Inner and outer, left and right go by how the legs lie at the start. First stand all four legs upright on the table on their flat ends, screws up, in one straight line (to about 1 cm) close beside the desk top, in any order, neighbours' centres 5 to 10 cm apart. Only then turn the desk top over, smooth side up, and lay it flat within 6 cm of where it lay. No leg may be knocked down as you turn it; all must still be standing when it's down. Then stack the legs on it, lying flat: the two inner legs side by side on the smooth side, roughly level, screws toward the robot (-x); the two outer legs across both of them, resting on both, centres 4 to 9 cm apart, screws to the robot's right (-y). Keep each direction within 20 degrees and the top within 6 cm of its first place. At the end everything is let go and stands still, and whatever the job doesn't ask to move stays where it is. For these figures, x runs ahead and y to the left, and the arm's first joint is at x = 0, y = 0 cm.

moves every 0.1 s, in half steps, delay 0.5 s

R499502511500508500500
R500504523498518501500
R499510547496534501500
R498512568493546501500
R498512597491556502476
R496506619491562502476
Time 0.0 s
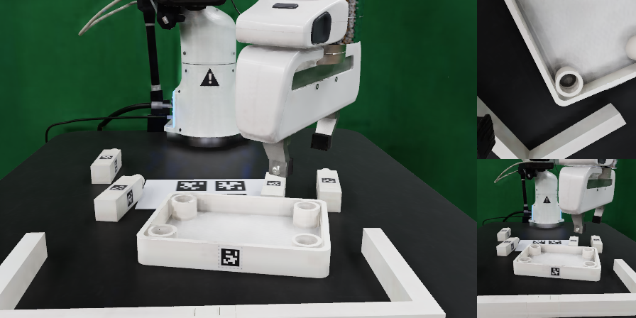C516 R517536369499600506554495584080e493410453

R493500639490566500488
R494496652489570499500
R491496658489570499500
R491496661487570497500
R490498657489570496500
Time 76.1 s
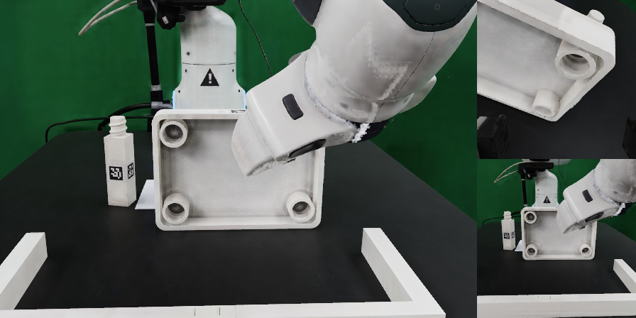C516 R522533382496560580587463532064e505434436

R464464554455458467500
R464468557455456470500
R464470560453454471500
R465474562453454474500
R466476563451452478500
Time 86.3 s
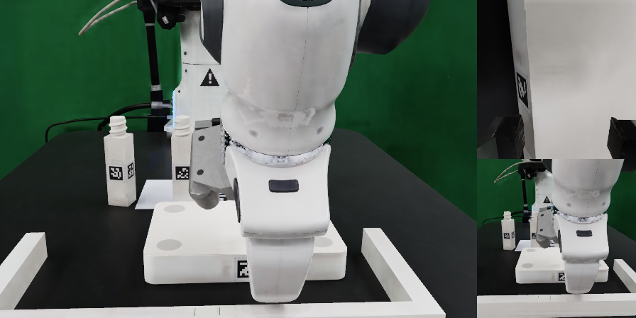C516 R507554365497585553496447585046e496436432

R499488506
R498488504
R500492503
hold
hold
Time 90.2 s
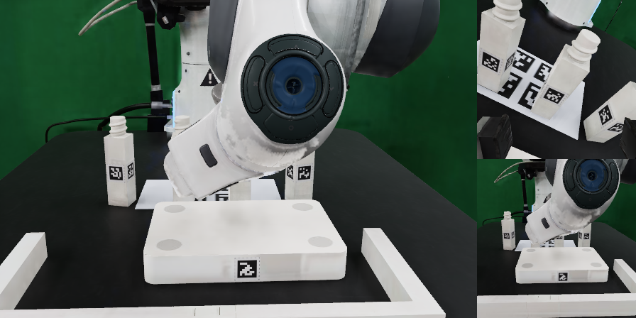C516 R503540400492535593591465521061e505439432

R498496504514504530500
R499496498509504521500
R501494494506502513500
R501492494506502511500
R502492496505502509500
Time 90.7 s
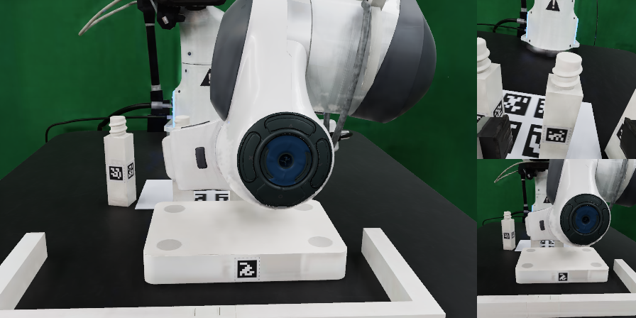C516 R503540406492518598599492510061e508444431

R502494496505502509500
R502496496503500507500
R500500497504500505500
hold
hold
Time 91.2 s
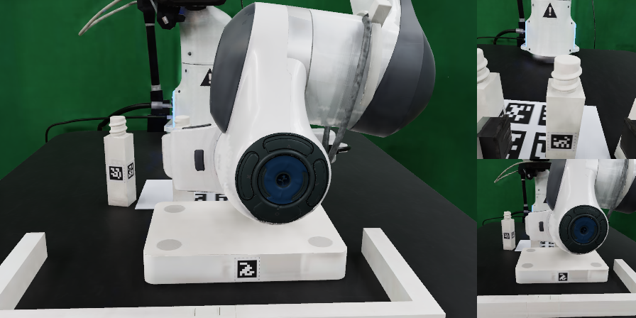C516 R502540406492516598600497509061e509446430

hold
hold
hold
hold
hold
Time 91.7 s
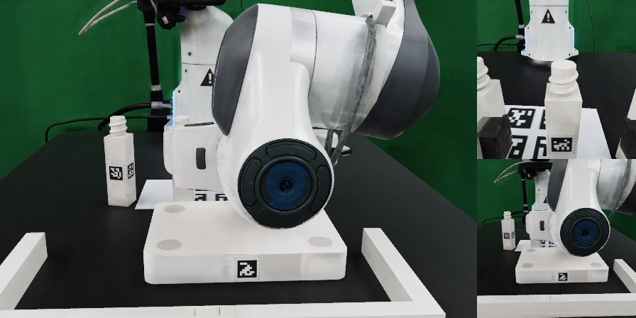C516 R503540406491513599600500509061e509447430

R498502517
R496508534
R494514556500498500500
R493522577
R492522583
R494514582496496498500
R498500561493498498500
R497490541492498496500
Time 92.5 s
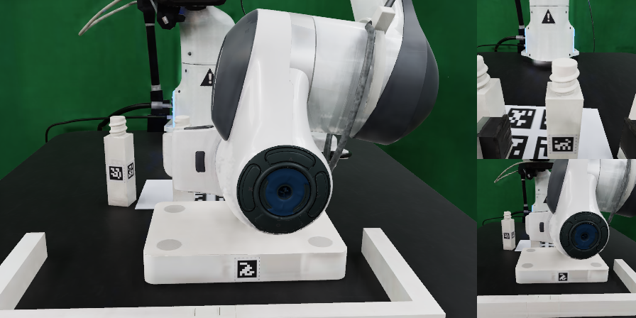C516 R502541407492512599600501508061e509447430

R499486527492498496500
R498486520492498496500
R498488517492498496500
R498492517492498496500
R497492518495498497500
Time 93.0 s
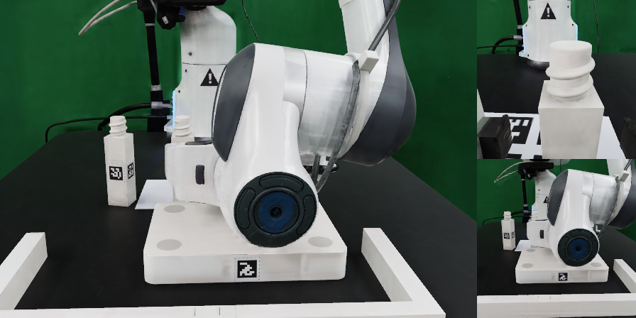C516 R501546417490510599600502509061e511446431

R497492518
R495496517
R496500511
R495504504
R496504498
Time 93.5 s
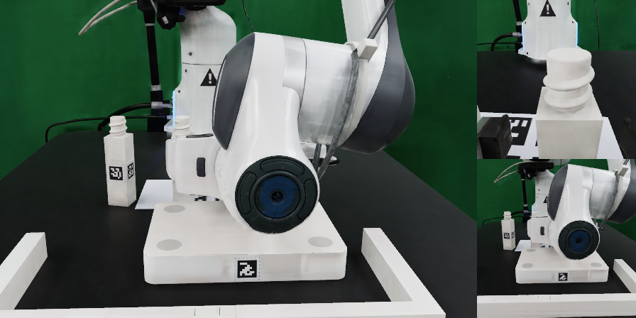C516 R502545418491514599600501509061e511443432

R496504495
R496504495
R496504495
R499504496
R499504496
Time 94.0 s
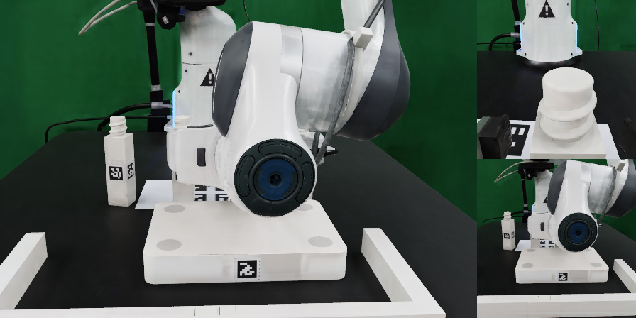C516 R502544420491514599600500509061e511440433

R501504494
R501504494
R502504496
R502504496500500500460
R502504496500500500460
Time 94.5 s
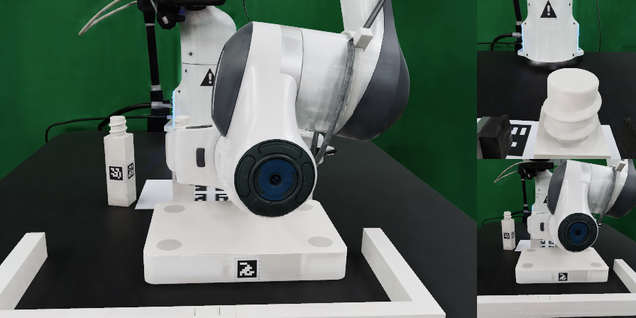C516 R501544420490514599600500510061e511440433

R500504497501500502460
R500504497501500502471
R500504497501500502471
R500504497501500502471
R501492492
R502478483500500500490
R504462473490500500490
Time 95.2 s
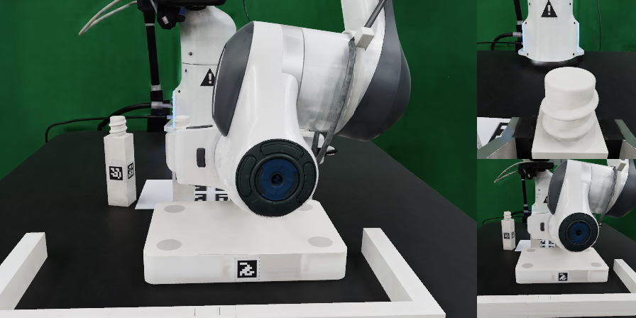C516 R501544420490514598599500510029e511440433

R505444468483500498490
R505432468469500497490
R505424471456502497490
R506428475442502495490
R506434488435502496490
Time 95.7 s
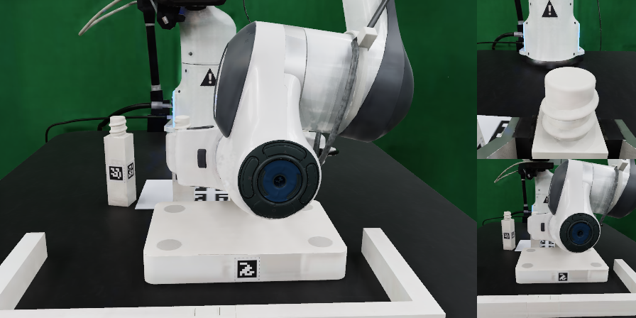C516 R501543418489515598599500511029e510439434

R507446499432502495490
R508458504431502497490
R508470507432504495490
R507480505433506497490
R507490502435506496490
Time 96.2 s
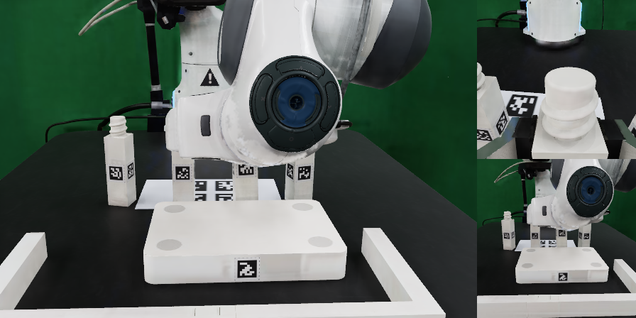C516 R503538407488539591599499513029e509430439

R506498498434506494490
R506506495434508494490
R508510494434508494490
R508512494435510493490
R509514492437510492490
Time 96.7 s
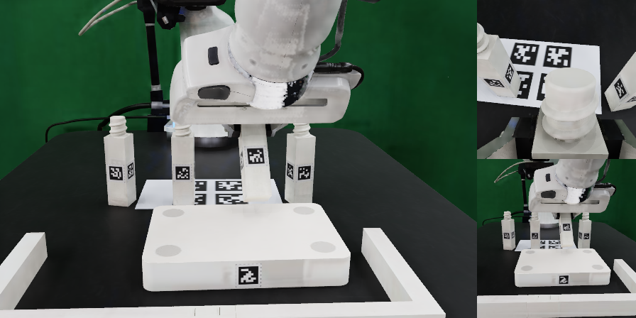C516 R505536400490574566599501514029e506415451

R511516491440512492490
R512518490442514488490
R514516492446514487490
R512516490450514486490
R507514492460512489490
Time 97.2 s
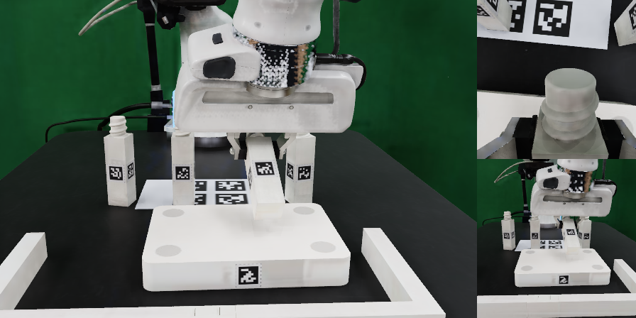C516 R507543391492595530599503514029e504409458

R499514493467510491490
R490508500481510495490
R485500507489508496490
R483494511495508497490
R486490511496508495490
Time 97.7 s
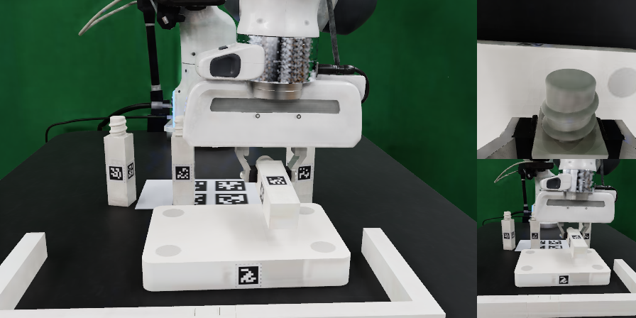C516 R511548385498600495599502511029e505409459

R487488513496508495490
R487488513497508497490
R488490514497506497490
R493488513
R497488513
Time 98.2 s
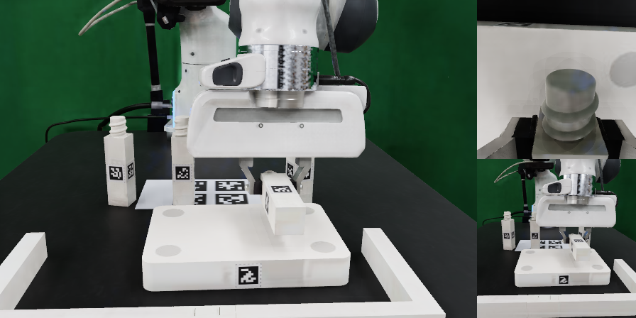C516 R511550384499599488600502510029e506411456

R501486507
R502488506
R503490503
R501496502
hold
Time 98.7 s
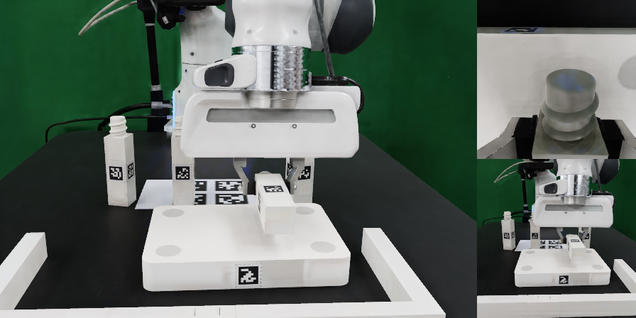C516 R509550385500599486600501506029e505411456

R500504500
R500506497
R500506497
R500504497
R500504497
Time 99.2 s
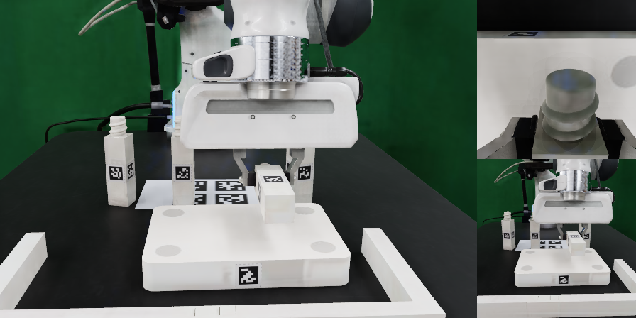C516 R510548386501599486600500506029e504409458

R500504497
R500504497
R500504497
R500504497
R500504497
R499504496
R500510490
R500516484
R501526479
R503534475
R503542472
R503544472
R501542476
R502536480
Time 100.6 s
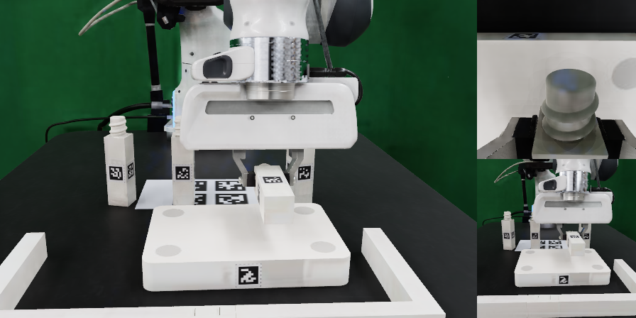C516 R509549385501599486600500506030e504410457

R502526483
R502516486
R501510489
R501508492
R499508493496500501514
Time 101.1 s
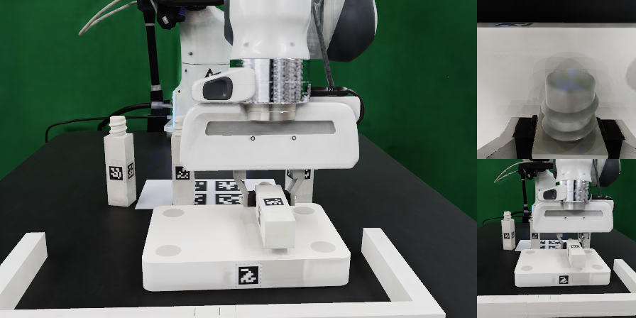C516 R510555383501599488600500506030e505414453

R499508493497500500514
R501508494498500501512
R499504496
hold
hold
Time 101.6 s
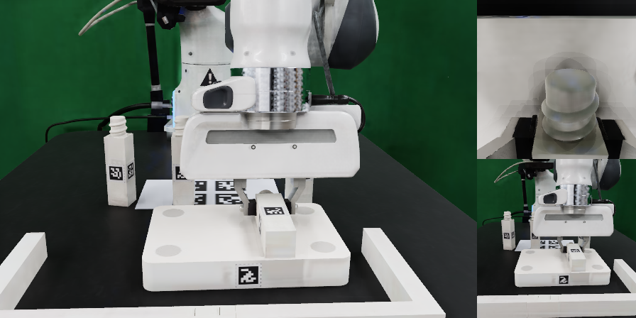C516 R510556382501599487600500506031e505415451

R498480501
R500466503
R492442509507500502500
R488420517514500504500
R479408532529502505500
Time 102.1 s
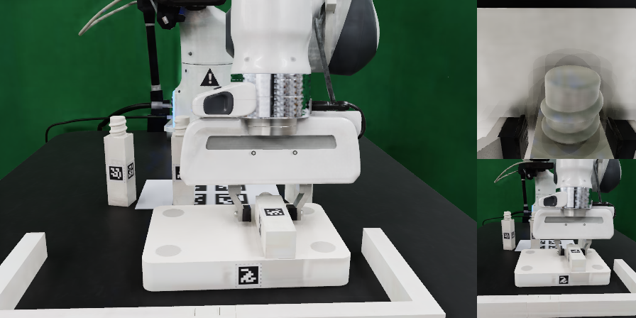C516 R510557381501599487600500506042e506416450

R473404543541504506500
R461416554550506508524
R452432559558508512524
R446452561564508513512
R444466558567508516500
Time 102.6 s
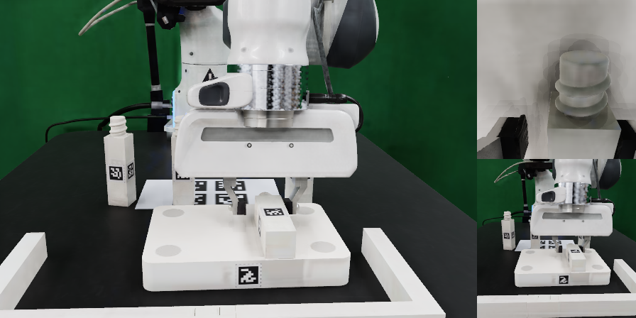C516 R508552380499600491600502507042e506414453

R443476554568506515500
R438484547569506516500
R435494540569504516500
R434500535571502515500
R435502531573500514500
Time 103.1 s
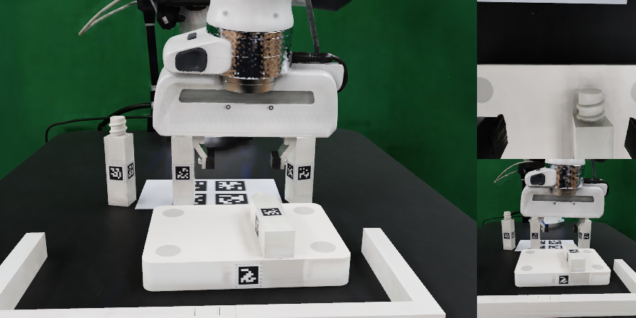C516 R501542390497596527600502506066e503409458

R439502529573498511500
R443500525573498508500
R446496523575496507500
R451494519571496505500
R453490515568496505500
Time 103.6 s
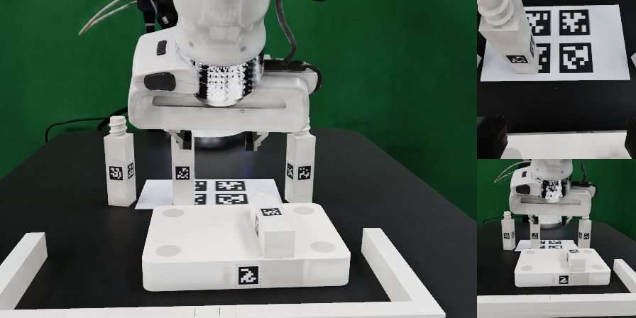C516 R493540399497576565600502502066e503416450

R461488509558496505500
R464486503548494505500
R472484500531494506500
R476480496519494508500
R479476496512494508500
